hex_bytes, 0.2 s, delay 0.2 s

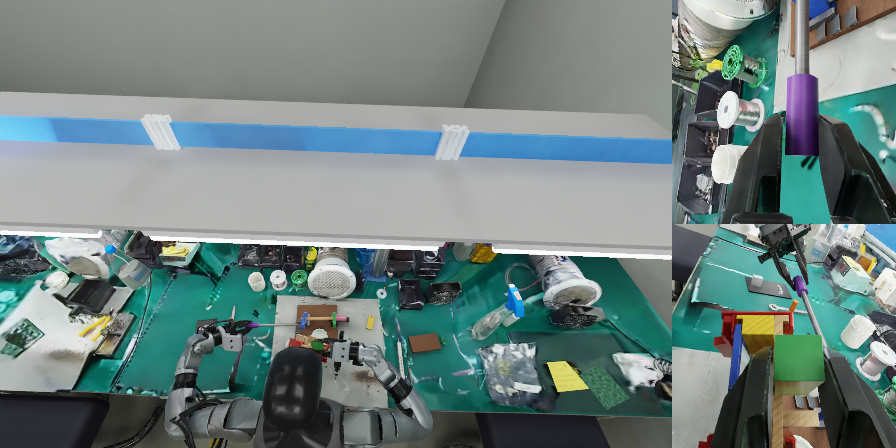R -39 887 253, -96 20 20, 12 -34 93, 21. L -282 954 335, 69 51 52, 1 70 -71, 18. Camera 1090, 2 76 64, 100 -2 0

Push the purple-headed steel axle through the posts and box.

7D583481F8487397EBFFF800800800800800800FFF
